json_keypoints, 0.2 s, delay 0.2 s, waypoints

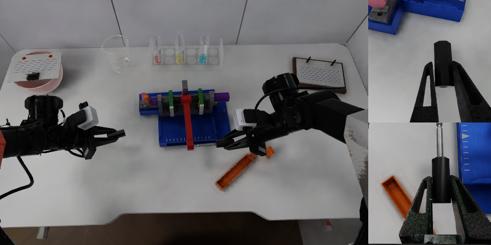R 318 -96 94, -5 76 -65, 100 8 2, 17. L 352 204 68, 26 -83 -50, -95 -31 2, 18. Camera 68 17 696, 46 -1 -89, -1 -100 0
{"right": {"points": [324.7, -187.4, 171.6, 299.9, -97.9, 93.4, 336.9, -94.7, 94.1]}, "left": {"points": [320.7, 303.4, 127.8, 334.2, 198.4, 68.3, 370.2, 210.2, 67.7]}}

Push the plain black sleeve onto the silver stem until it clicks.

{"right": {"points": [324.9, -187.9, 171.4, 307.5, -97.7, 93.3, 330.7, -95.9, 93.7]}, "left": {"points": [308.9, 245.2, 142.0, 315.8, 140.7, 82.2, 339.2, 144.8, 82.5]}}
